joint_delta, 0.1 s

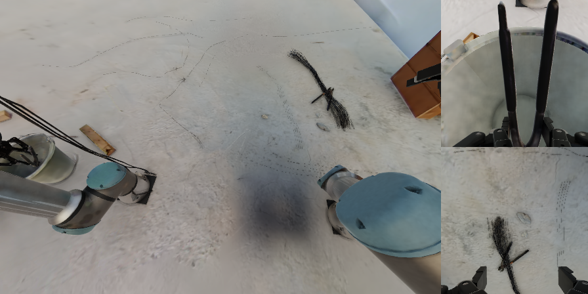R joints 46 -126 110 -94 -69 -42, 377 -558 421, 48 3 -87, -4 100 2, 88. L joints 163 -75 97 -89 -98 -18, 39 982 147, 2 -41 -91, -100 -6 1, 43. Camera -118 20 747, 49 10 -87, 14 -99 -3

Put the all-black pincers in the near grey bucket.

L505528506495491511460
